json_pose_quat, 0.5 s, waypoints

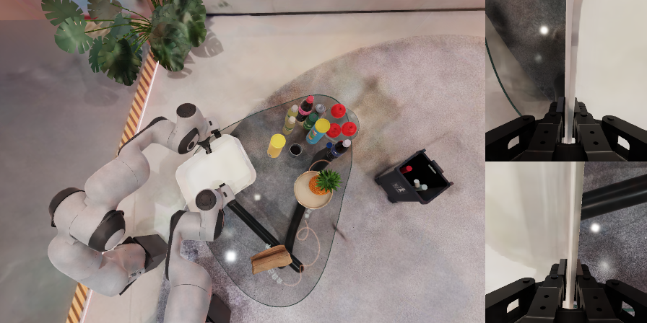R 467 114 160, 4 1 -100, -29 -96 -2, 6. L 621 322 174, -3 -18 -98, -38 -91 18, 5. Camera 480 -28 1383, 16 15 -97, 68 -73 0
{"right": {"position": [0.467, 0.114, 0.160], "rotation": [0.006, -0.989, 0.146, -0.019], "gripper": 0.006}, "left": {"position": [0.621, 0.322, 0.174], "rotation": [0.093, 0.976, -0.195, 0.004], "gripper": 0.005}}

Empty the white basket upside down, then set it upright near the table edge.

{"right": {"position": [0.485, 0.085, 0.203], "rotation": [-0.057, -0.972, 0.110, -0.202], "gripper": 0.000}, "left": {"position": [0.615, 0.309, 0.231], "rotation": [0.145, 0.955, -0.175, 0.193], "gripper": 0.000}}
